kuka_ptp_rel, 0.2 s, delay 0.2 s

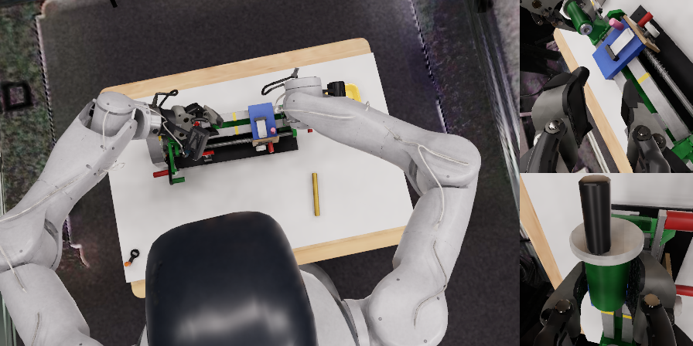R joints -10 -51 -9 -83 136 28 -57, 481 -205 118, 23 -2 -97, -97 6 -23, 34. L joints 18 -63 -3 -63 106 -30 46, 453 -7 213, -9 -84 -53, -63 46 -62, 24. Camera 155 -49 1361, 14 -3 -99, -20 -98 0

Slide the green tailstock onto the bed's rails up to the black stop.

R: PTP_REL {A1 -0.12, A2 -0.56, A3 0.12, A4 0.03, A5 0.19, A6 -0.37, A7 -0.46}
R: GRIP(0.3)
L: GRIP(24.5)
